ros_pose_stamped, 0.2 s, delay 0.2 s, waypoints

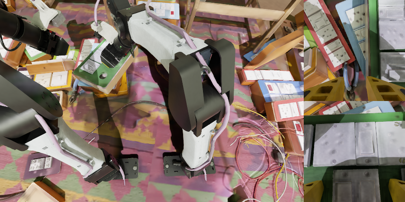R 427 140 172, 28 55 -79, 88 -48 -2, 76. L 406 300 229, 42 -25 -87, -48 -88 2, 24. Camera 40 8 564, 41 -4 -91, -5 -100 2
right_pose: {position: {x: 0.4269, y: 0.1398, z: 0.1720}, orientation: {x: -0.814, y: -0.480, z: -0.275, w: 0.175}}
right_gripper: {position: 0.0757}
left_pose: {position: {x: 0.4058, y: 0.3003, z: 0.2295}, orientation: {x: 0.938, y: -0.236, z: 0.242, w: 0.071}}
left_gripper: {position: 0.0244}

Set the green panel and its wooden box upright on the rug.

right_pose: {position: {x: 0.4255, y: 0.1400, z: 0.1712}, orientation: {x: -0.813, y: -0.478, z: -0.285, w: 0.173}}
right_gripper: {position: 0.0753}
left_pose: {position: {x: 0.4050, y: 0.3005, z: 0.2288}, orientation: {x: 0.939, y: -0.234, z: 0.244, w: 0.068}}
left_gripper: {position: 0.0236}
